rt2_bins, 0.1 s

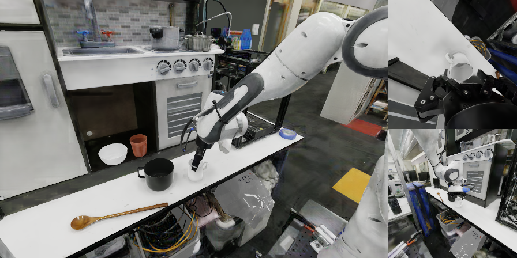R 569 88 4, 19 12 -97, -53 85 0, 87. Camera 100 539 540, 65 -59 -49, -66 -75 4

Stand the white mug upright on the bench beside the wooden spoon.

0 128 128 127 128 128 128 0
